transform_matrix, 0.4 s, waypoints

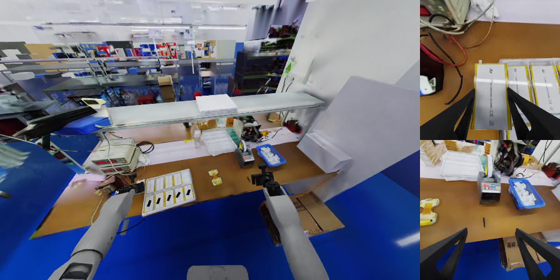R 601 -285 222, 79 -7 -60, 4 -99 16, 89. L 592 599 81, 59 18 -78, 27 -96 -2, 59. Base. Camera 156 60 950, 74 -1 -67, -1 -100 0
right matrix: 0.606 0.037 0.794 0.601 0.151 -0.986 -0.070 -0.285 0.781 0.162 -0.603 0.222; gripper: 0.089
left matrix: 0.759 0.266 0.594 0.592 0.200 -0.964 0.177 0.599 0.620 -0.016 -0.785 0.081; gripper: 0.059
base: 0.000 0.000 0.000

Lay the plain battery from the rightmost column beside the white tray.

right matrix: 0.606 0.037 0.795 0.601 0.153 -0.986 -0.070 -0.285 0.781 0.164 -0.603 0.222; gripper: 0.090
left matrix: 0.762 0.280 0.584 0.570 0.205 -0.960 0.193 0.651 0.614 -0.028 -0.789 0.050; gripper: 0.051
